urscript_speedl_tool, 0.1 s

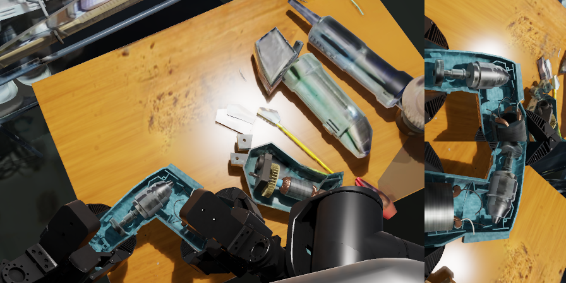R -16 860 78, -45 83 32, 59 0 81, 84. L -152 850 66, 44 80 41, 69 -1 -73, 54. Camera 905, 0 97 24, 100 0 0

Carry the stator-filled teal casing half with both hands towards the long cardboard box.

speedl(in_tool([-0.005, -0.003, -0.002, 0.00, 0.00, 0.00]), a=5) # right
rq_move(136) # right
speedl(in_tool([-0.002, 0.005, 0.001, 0.00, 0.00, 0.00]), a=5) # left
rq_move(219) # left
